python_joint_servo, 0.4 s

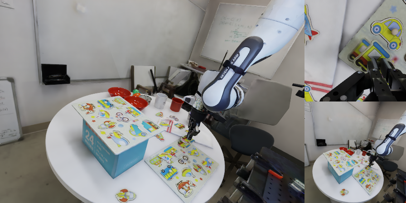R joints -18 40 1 -133 -7 170 -50, 459 -126 66, -4 1 -100, -65 76 3, 11. Camera 254 499 485, 56 -72 -42, -69 -68 24
arm.servo_j([-0.308, 0.694, 0.012, -2.314, -0.125, 2.972, -0.874])
arm.gripper.move(0.011)

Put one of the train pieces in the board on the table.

arm.servo_j([-0.306, 0.774, 0.001, -2.268, -0.145, 3.043, -0.892])
arm.gripper.move(0.000)
